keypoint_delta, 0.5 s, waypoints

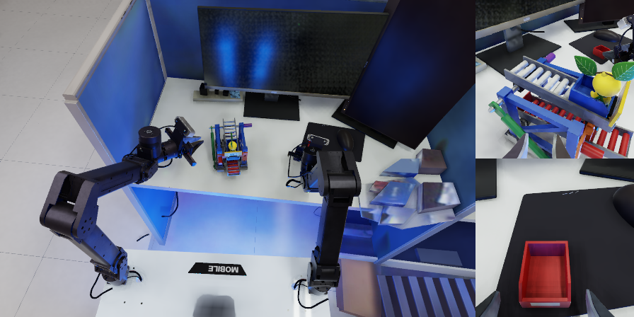R 319 912 654, 29 41 86, 95 1 -32, 56. L -110 758 581, 76 28 58, 60 3 -80, 16. Camera 946, 2 83 56, 100 -3 0

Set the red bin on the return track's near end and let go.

R508511523495500501504500499 L500500500503500496498500503
